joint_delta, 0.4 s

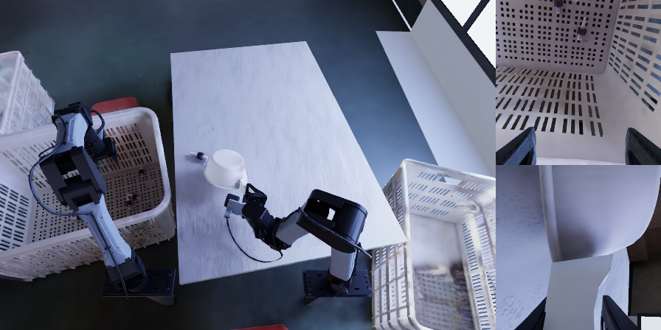R joints 60 106 30 52 43 -55, 294 -28 491, 92 24 -31, 36 -23 91, 32. L joints 24 125 111 -75 0 0, 392 486 517, 2 1 -100, 40 -92 0, 61. Camera -160 -10 1344, 55 -2 -83, 0 -100 2

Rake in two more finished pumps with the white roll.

R502485491466519519468 L500500500500500500501
